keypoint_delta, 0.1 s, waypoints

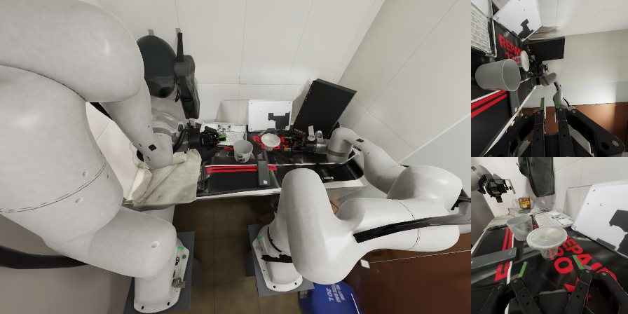R 341 649 660, -94 22 25, 26 1 97, 88. L -30 495 530, 96 6 27, 5 -100 3, 22. Camera 719, 4 77 64, 100 -5 0

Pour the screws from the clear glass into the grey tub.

R499507505501500493495496495 L500506499499488502501497503
